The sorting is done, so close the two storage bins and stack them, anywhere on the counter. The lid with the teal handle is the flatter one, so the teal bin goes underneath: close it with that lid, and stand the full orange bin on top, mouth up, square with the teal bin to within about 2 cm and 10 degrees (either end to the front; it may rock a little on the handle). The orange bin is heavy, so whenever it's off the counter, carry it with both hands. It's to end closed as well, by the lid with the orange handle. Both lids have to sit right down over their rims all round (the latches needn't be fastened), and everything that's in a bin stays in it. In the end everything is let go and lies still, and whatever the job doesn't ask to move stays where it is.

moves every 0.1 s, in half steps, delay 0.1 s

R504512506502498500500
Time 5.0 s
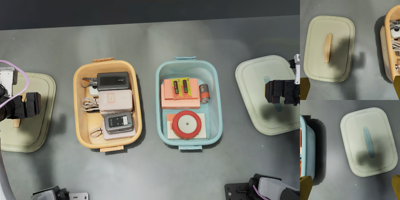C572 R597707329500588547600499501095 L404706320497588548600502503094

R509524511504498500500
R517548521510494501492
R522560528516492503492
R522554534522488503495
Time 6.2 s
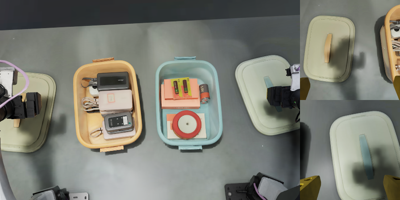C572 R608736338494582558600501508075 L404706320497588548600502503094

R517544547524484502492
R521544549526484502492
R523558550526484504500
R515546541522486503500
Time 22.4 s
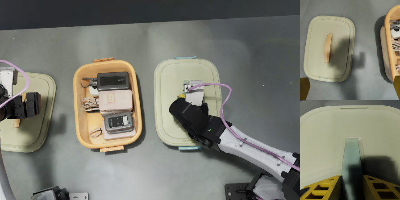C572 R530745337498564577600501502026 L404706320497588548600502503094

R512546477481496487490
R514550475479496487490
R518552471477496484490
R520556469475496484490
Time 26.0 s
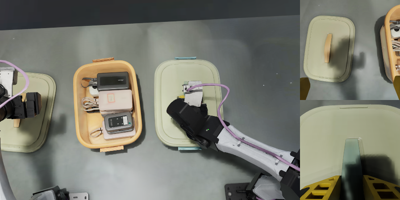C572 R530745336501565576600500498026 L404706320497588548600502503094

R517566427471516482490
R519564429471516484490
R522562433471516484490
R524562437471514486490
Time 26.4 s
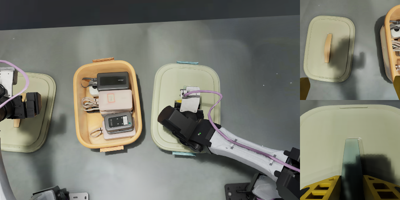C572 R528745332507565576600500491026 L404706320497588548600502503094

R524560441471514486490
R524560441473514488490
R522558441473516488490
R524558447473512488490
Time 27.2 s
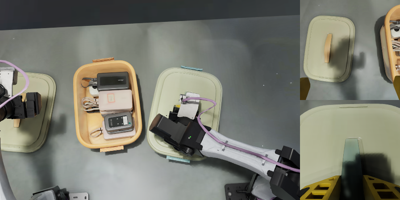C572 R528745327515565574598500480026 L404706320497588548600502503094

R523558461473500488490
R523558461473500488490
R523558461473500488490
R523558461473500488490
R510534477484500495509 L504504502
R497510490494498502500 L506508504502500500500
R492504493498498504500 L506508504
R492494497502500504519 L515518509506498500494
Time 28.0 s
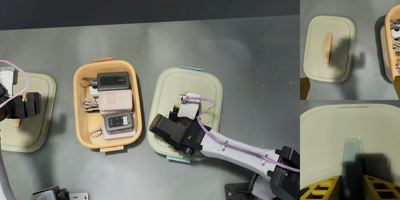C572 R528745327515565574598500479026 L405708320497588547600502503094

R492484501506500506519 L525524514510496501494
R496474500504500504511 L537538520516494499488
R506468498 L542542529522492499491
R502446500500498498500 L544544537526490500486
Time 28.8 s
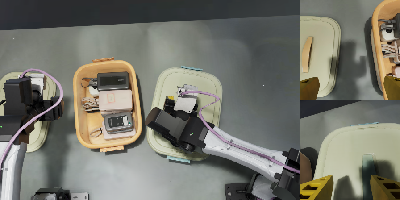C572 R521730330508562578597512481044 L418725325498584554600501503069

R442518522491480485500 L528520534526488498494
R455528517489484487500 L518510527522490499500
R449528519489482491500 L518508531522490499491
R438524522490478495500 L520512531522490499491
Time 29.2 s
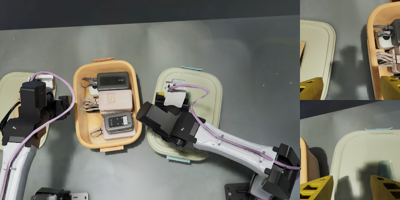C572 R513730333505563578599508487044 L423731328497580560600500505060

R420524529490476497500 L530524530522490497495
R439526520490480497500 L521514523518490497500
R438528522490480497500 L518510527520490497491
R436528526490478497500 L518508531522490497491
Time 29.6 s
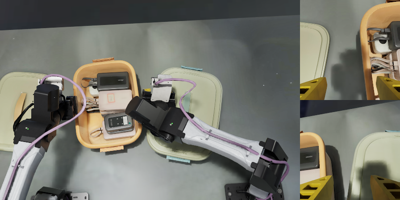C572 R502731337498563577600509496044 L427736331496577564600499507052

R424526533492476499500 L524520530520490499495
R442528526492480497500 L519516523516492499500
R452538523490482495500 L514510525516490499495
R459540519490484495500 L509506523516490499495
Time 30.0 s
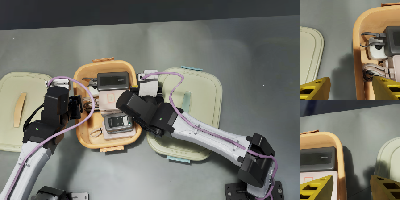C572 R493732341491563577599510503044 L431740333496574568600499507046

R459540519492486497500 L509508519512492499500
R467542516492486497500 L507510516510492499500
R473538514492488497500 L505506514510494501500
R479530513492490497500 L505506512508494501500
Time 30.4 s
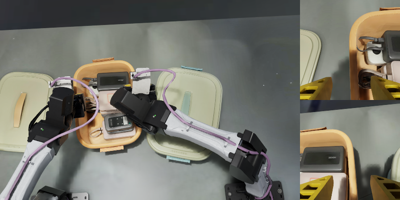C572 R487736343487564576599510508044 L433742335495571571600498509043

R485530511494492498496 L503504510506496500500
R491536507492492495500 L501504508506494500500
R496542504492494495500 L502504506506496500500
R500550504492494493500 L502506506506496500500
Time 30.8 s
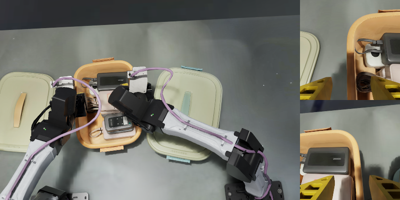C572 R485736344485564576599512510041 L434743336495569572600498510043

R502552504490494493500 L502506506504496500500
R504552502491494491500 L500504506504496500500
R506548502491496491500 L500504504
R506546500491496491500 L498502504
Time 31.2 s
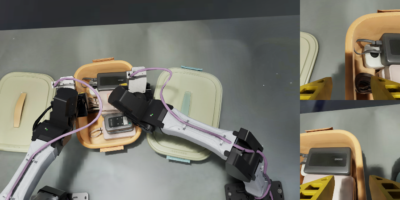C572 R484737345484563576599513510041 L435743337495569572599497510043

R508546501491496491500 L498502502
R508546501491496491500
R508546501491496491500
R508546499491496491500
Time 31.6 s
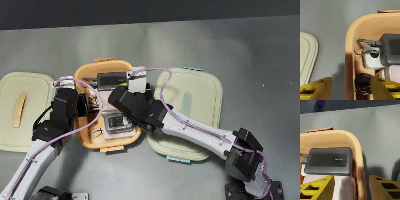C572 R484737345484563576599513510041 L435743337495569572599497510043

R508546499491496491500
R506540498491496491500
R504530500492496493500
R504526500494496494500
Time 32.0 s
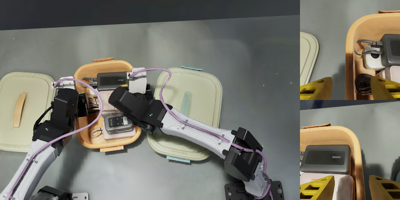C572 R484739345484565575599511511041 L434743337494568573599497511043

R504524500494496494500
R504524500494498494500
R504524500494498496500
R504524500494498496500
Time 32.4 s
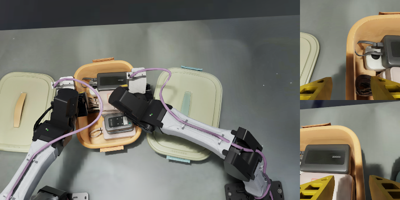C572 R484740345484565575599511511041 L434743337493568573599497512043

R506522500494498496500
R506522500494498496500
R506522500494498496500
R506522500494498496500
R504522500494498496500
R504522498494498496500
R502518498496498496500
R502516496496498496500
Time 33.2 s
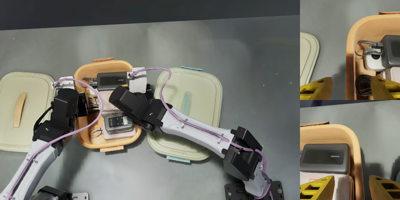C572 R484741345485566574599511511041 L434743337493568573599497512043

R502514498
R502514498
R504536498 L502522500
R504558498 L502542500
R504578498 L502562500
R498574500 L502558504
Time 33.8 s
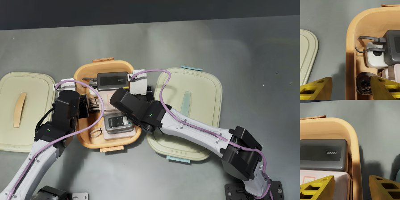C572 R486748344486567573599509511041 L434750336493570571599499511043

R494558504 L503538510506500498500
R492536503 L503514514510500497500
R496526504 L505500516510500497500
R496502502500500502491 L503486512508500497490
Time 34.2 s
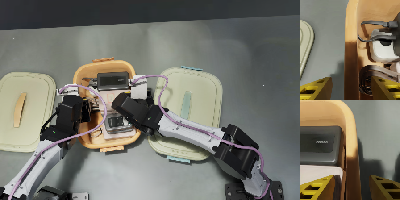C572 R485755344486567573599509511041 L434757335493570571599499511043

R498488502500500502491 L501476508504500498490
R500490500500500500463 L500478504502500500462
R500490500500500500467 L500480504502500500467
R498492498498498500487 L500480504502500500487
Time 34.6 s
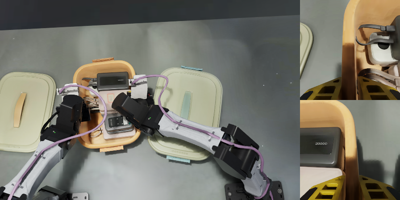C572 R485755345486567573599509511014 L435756336493569572599497512014

R496490498498498500487 L500480504504500500487
R496492498498498500487 L500480504504500500487
R492474501504500504490 L501468510508500501490
R489458507507500509490 L501458516512500499490
R489460507505500508490 L501458516512500499490
R489460507505500508490 L501458516512500499490
R489460507505500508490 L501458516512500499490
R489460507505500508490 L503458516512500499490
R489460507505500508490 L501458516512500499490
R489462507505502508490 L501460516512500499490
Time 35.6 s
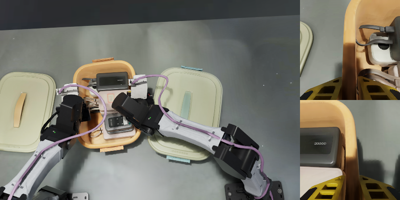C572 R485755345486567573599509511014 L435756336493569572599497512014

R489462507507502511490 L501460516512500501490
R489462507507502511490 L501460516512502501490
R489462507509502511490 L501460516512502501490
R487448511513504515490 L503452522516500499490
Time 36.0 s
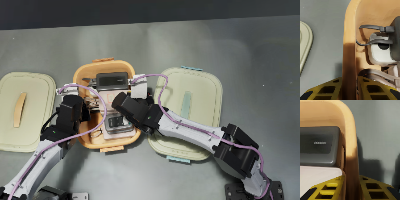C572 R485754345486568572599508512014 L435756336493569572599496513014

R485434515515504519490 L504446526520500497490
R485426519519506521490 L504440530522500495490
R483418521521506523490 L506436532524498496490
R482412523522506524490 L506434534526498496490
R480408525522508526490 L506430536528498494490
R480402527524508528490 L507428539530498494490
R480396529526508530490 L507426541533498492490
R478390531528508530490 L507422543533498492490
R478388531528508532490 L507422543535498492490
R478388531528508532490 L507422543535498492490
R478388531528508532490 L507422543535498492490
R478388531528508532490 L507422543535498492490
R478388531528508532490 L507422543535498492490
R478390531528508530490 L507422543533498492490
R478392529528508530490 L507424543533498492490
R478394529526508530490 L507424541533498492490
R478394529526508530490 L509424541533498492490
R478394529526508530490 L509424541533498492490
R478394529526508530490 L507424541533498492490
R478394529526508530490 L507424541533498492490
R478396529526508530490 L507424541533498492490
R478398529526508530490 L507424541533498492490
R478404527526508530490 L507426541532498494490
R480406525524508530490 L507430541530498494490
R480410525524508530490 L507434539528498494490
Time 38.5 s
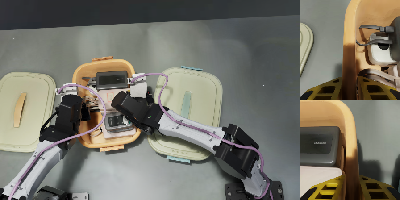C572 R485753345486567573599507512014 L435755336493568573599496513014

R478414523522508530490 L507436539528498494490
R478414523522508530490 L507436539528498494490
R481410519522508530490 L508432533526498494490
R483408515520508527490 L508430529524498496490
R486396505517506523490 L509414517522498495490
R490388493515506521490 L508402505518498497490
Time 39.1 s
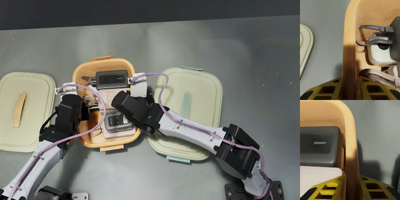C572 R485751345486566574599507512014 L435753336494568573599496513014

R495378480509504517490 L509388489512500497490
R504378470505504512490 L510382475508500499490
R508378464503504508490 L510380467504500500490
R511386459502504504490 L511384461500500502490
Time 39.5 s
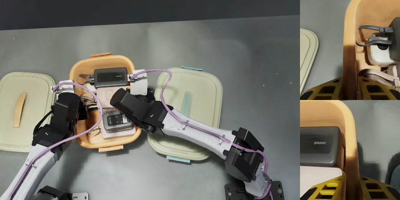C572 R486738342485567573599508513014 L435739332494568573599495513014

R511388457500504502490 L511386461
R511390457 L509386460500502504490
R511392457502504500490 L509386460
R509394456502504500490 L509386460500502506490
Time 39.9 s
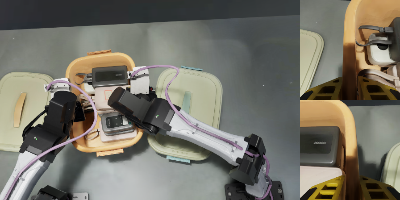C572 R488720336486569571599507512014 L437722327494569572599495513014

R531406462502506500490 L530400470500504506490
R548426467500510500490 L547418479497506508490
R567474480498514498490 L568468498493510512490
R583502483496514496490 L587502514491512507490
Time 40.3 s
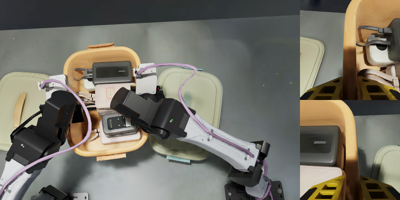C572 R494703330487567573599509510014 L443704322497567574599494510014

R583516491498514496490 L591518522493512508490
R582520499502514498490 L590520528497512508490
R576518505504512498490 L584518530499510510490
R568518506506510500490 L576516529501510512490
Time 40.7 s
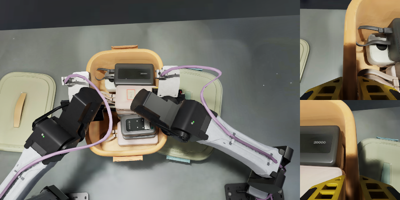C572 R509704328493570571600507502014 L457706324504570572600492503014

R566514508508510501490 L576512531503508512490
R568514508508510501490 L576514531505508512490
R564514508508510501490 L572514529505508512490
R565514510508510501490 L574516531505508512490
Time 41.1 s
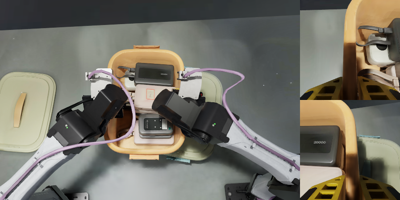C572 R523706327498571571600507496014 L471708327509570571600492496014

R567514510508510501490 L576514533505508514490
R563514512510510503490 L574514533505508514490
R565514512508510501490 L574516533505508514490
R557516512508508501490 L566518530505508514490
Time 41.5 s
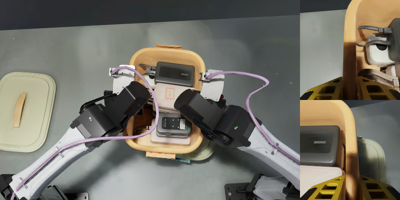C572 R537707326503570571599506489014 L486709330514570570599491489014

R545516515508506503490 L558518528505506514490
R525516516508504503490 L539518523505504516490
R513516517506502502490 L525518522503502516490
R505516520506502504490 L515518521503500516490
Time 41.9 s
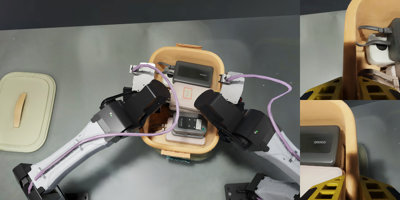C572 R550707325508569572598505483014 L498710332519569570598490483014

R501518520506502504490 L513518521503500518490
R499518520 L511520519503500516490
R495518518 L505520518503500516490
R489518519 L501522516501498516490
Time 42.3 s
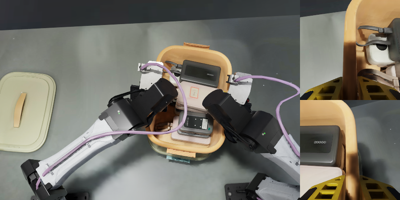C572 R554707325510569572598506481014 L503710333520568570598490481014

R489516521504500504490 L499520518501498516490
R491516521 L501520518501498516490
R491516519 L501520518501498516490
R485518519 L495522516501498518490
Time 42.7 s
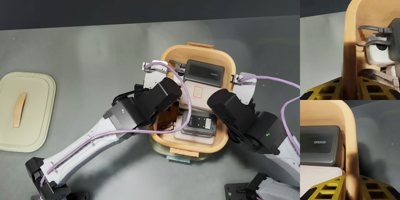C572 R557707326511569572598506480014 L506710334521568570597490480014

R479518519 L489522513501498518490
R473518520 L483522513501496518490
R471518520 L481522513501496518490
R471518520 L481522513501496518490
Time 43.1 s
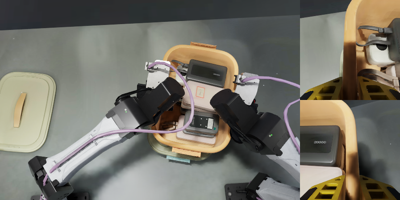C572 R557708325511569572598506480014 L507710334521568570597490480014

R473516520 L481522513501496516490
R475514520 L483520515501496516490
R475514520 L483520515501496516490
R475514520 L483520515501496516490
R475512520 L485520515501496516490
R475512520 L483520515501496516490
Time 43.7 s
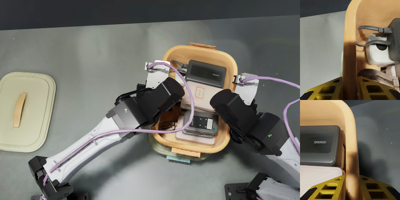C572 R557708325510569572598507480014 L506711334521568570598491480014

R475510520 L485518513501496514490
R479508519 L487518513503498514490
R479506519 L487516513503498514490
R476522524 L485532517503496514490
R476538526 L483546519501496514490
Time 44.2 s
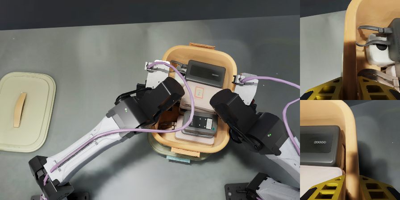C572 R557709326510569572598507480014 L506711334520569570598492480014

R474560528500496500490 L481566521501496516490
R472568528 L479574521499496516490
R474550524 L479556517501496516490
R475542518498494498490 L475540512503496518490
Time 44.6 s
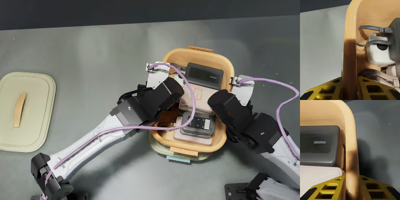C572 R557718327510571569597507479014 L506720335519571567598493480014

R479536515496494496490 L473532510503496518490
R479536513494492494490 L475532508503496518490
R482544507491492491490 L473536508501496520490
R482550503487492491490 L472540506499496520490
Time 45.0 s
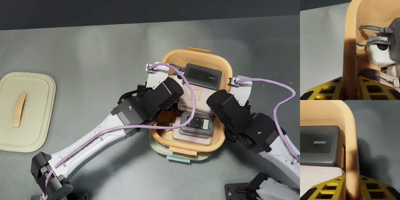C572 R556719328509571570597508479014 L505720336518571568598494480014

R482556501485492489490 L472544504499496522490
R482562499483492489490 L470548504497496522490
R482562499483492489490 L470548504497496522490
R482566495479492487490 L470552504496494524490
R484572493477490486490 L468554504494494526490
R485576491475490484490 L468558502494494526490
R485576491475490484490 L468556502494494526490
R485576491475490484490 L468558502494494526490
R485576491475490484490 L468556502494494526490
R485576491475490484490 L468556502494494526490
R485574491475490484490 L468558502494494526490
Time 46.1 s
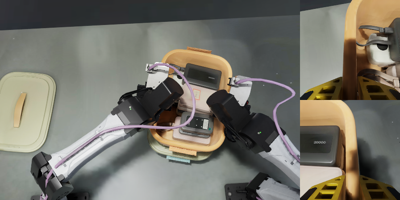C572 R556719328509571570597508479014 L505720336518571568598494481014

R485574491475490484490 L468558502494494526490
R487574491475490484490 L468558502494496526490
R487574491475492484490 L468558502494496526490
R487574489475492484490 L468558502494496526490
R487574489475492484490 L468558502494496526490
R487574489475490484490 L468558502494496526490
R487574489475492484490 L470556502494494526490
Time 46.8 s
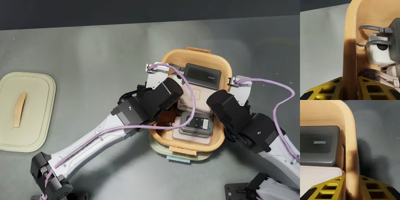C572 R556719328509570570597508479014 L505720336518570569598494480014

R487574489475492484490 L470554502492494526490
R487574487473492484490 L472554500492496526490
R487574487473492484490 L470554500492496526490
R493576484471492482490 L478548495491496519490
R497580478469494482490 L485544491489498515490
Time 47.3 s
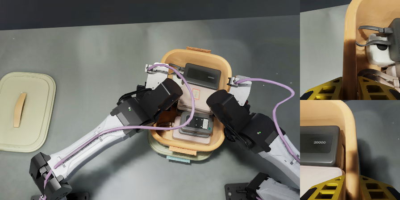C572 R556719328509570571598508480014 L505721336518570569598494480014

R502582474467494480490 L489540489489500513490
R506584472465494480490 L493538486487500509490
R510586469463494478490 L497534484487502507490
R512588465461494477490 L501530480486502503490
R517590461460496475490 L505528478486504501490
R517590461460496475490 L508526476484504499490
R517590461460496475490 L508526476484504499490
R517590461460496475490 L508526476486504499490
R517590461460496475490 L508526476486504499490
R517590461460496475490 L506526476486504499490
R517586461460496475490 L506526476484504499490
R517584461462496475490 L506524476486504499490
R517584461462496475490 L506524476486504499490
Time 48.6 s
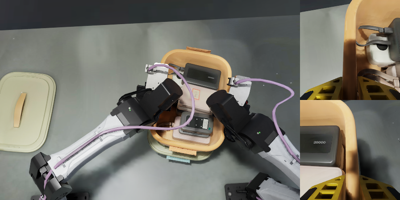C572 R556720328509570571598508479014 L505721336518570569598494481014

R519584461462496475490 L506524476486504499490
R517584461460496475490 L506524476486504499490
R517584461460496475490 L506524476486504499490
R517584461462496475490 L506524476486504499490
R519582461461496477490 L505524478486504499490
R519582461462496475490 L503524480486502501490
R517584461460496475490 L503522482486504501490
R517584461460496475490 L503522482486504501490
R517582461462496475490 L503522482486504501490
R519582461461496477490 L503522482486504501490
R519582461461496477490 L503522482486504501490
R517582461460496475490 L503520484488502499490
R517584461460496475490 L503520484488502501490
R516578463463496478532 L503518486490502501533
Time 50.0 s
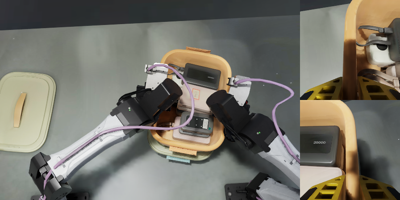C572 R556720328509570571598508480014 L505721336518570569598493481014

R516568465467496480532 L503516486490502501533
R512554473473498484525 L505512492494502500526
R512532477481498491500 L508514501
R511524481484498493500 L508504507504500500500
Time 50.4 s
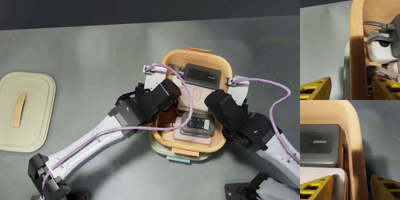C572 R556721329510570571598507480044 L504721334519572567598492481045

R509516483488498493500 L505494510508500501500
R509490489498500494500 L507456516520498499500
R508464495506500494500 L508418525534498496500
R514426497519502491505 L484386529543496493505
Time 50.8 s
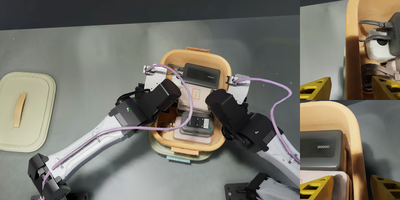C572 R555718331509567574597511479044 L504721334519572567598493481045

R516398499525502486505 L460360535549494489505
R529424490517500483500 L432370534543494487500
R539462483505500480500 L412396530535494488500
R546498475493500480500 L402432530526492494500
